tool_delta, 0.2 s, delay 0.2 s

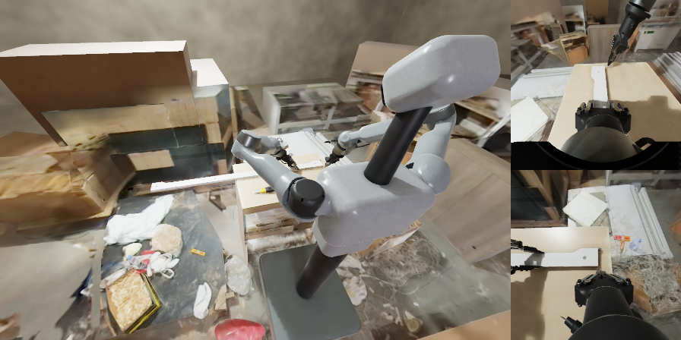R 491 846 949, -8 94 33, 98 0 22, 2. L 297 852 949, 69 70 16, 21 1 -98, 44. Camera 867, 1 68 73, 100 -1 0

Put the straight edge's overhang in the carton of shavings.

R490501483500500501498 L498498498501499500456
